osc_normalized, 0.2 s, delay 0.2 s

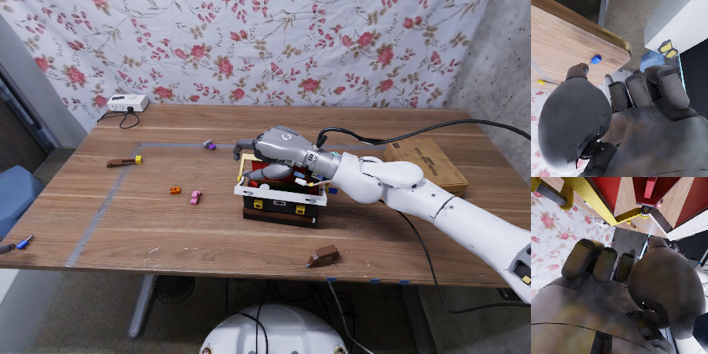R 502 85 166, 17 73 -67, -62 -45 -65, 30, tips -41 -141 236, -40 -180 236, -13 -138 139, 5 -143 129, 24 -149 124. L 352 653 48, 46 -20 -86, 39 92 -1, 38, tips -59 144 226, -57 190 226, -25 148 130, -6 153 123, 13 163 111. Camera 39 18 617, 69 2 -73, 1 -100 -1

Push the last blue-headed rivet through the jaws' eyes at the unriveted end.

[0.000, 0.000, 0.000, 0.000, 0.000, 0.000, 0.30, 0.000, 0.000, 0.000, 0.000, 0.000, 0.000, 0.000, 0.000, 0.000, 0.000, 0.000, 0.000, 0.000, 0.000, 0.000, 0.047, -0.008, -0.082, 0.012, 0.005, 0.027, 0.13, 0.000, 0.000, 0.000, 0.000, 0.000, 0.000, 0.000, 0.000, 0.000, 0.000, 0.000, 0.000, 0.000, 0.000, 0.000]
